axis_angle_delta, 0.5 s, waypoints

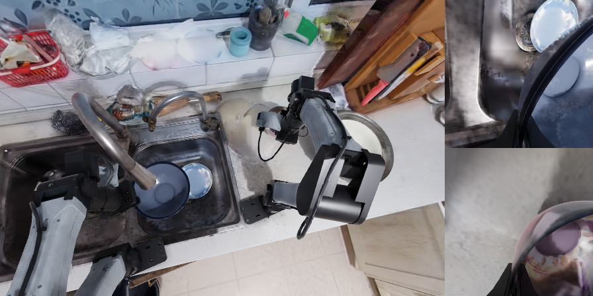R 195 -348 245, 8 -5 -100, 81 -58 9, 6. L 152 161 253, -4 -33 -94, 6 -94 33, 5. Camera -1 -2 907, 31 -20 -93, -37 -93 7

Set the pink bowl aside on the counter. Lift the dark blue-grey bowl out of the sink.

right position: -0.7 0.6 -1.3; rotation: 0.61 -0.03 -0.79 3.6; gripper: 3.2
left position: 0.5 -0.6 0.7; rotation: -0.79 -0.58 -0.20 2.6; gripper: 0.0
